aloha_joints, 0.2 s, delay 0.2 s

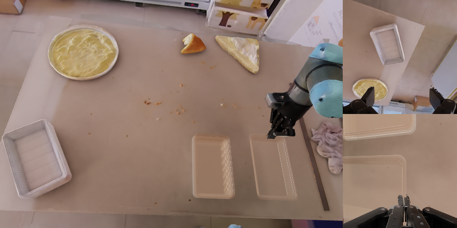R joints 54 -85 116 -102 -97 73, 368 -441 106, -32 10 -94, 90 -27 -34, 4. L joints 72 -127 111 -103 -82 -16, 375 368 426, 48 1 -87, -2 100 0, 87. Camera 246 36 750, 37 -22 -90, -25 -96 13
[1.260, -2.208, 1.943, -1.801, -1.425, -0.275, 0.99, 0.950, -1.488, 2.028, -1.784, -1.687, 1.270, 0.04]

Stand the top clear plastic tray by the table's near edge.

[1.260, -2.208, 1.943, -1.801, -1.425, -0.275, 0.99, 0.760, -1.381, 2.053, -1.937, -1.750, 1.088, 0.00]
